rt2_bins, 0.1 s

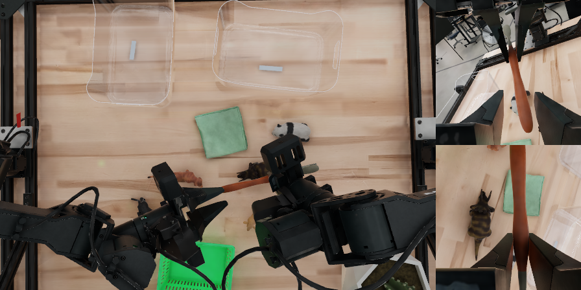R -36 -88 208, 28 35 -89, 87 31 39, 12. L -68 10 215, 36 -89 -26, -85 -21 -48, 25. Camera 0 2 870, 4 1 -100, -2 -100 -1

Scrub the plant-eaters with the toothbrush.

0 128 128 128 128 128 128 255 127 127 127 131 133 135 175
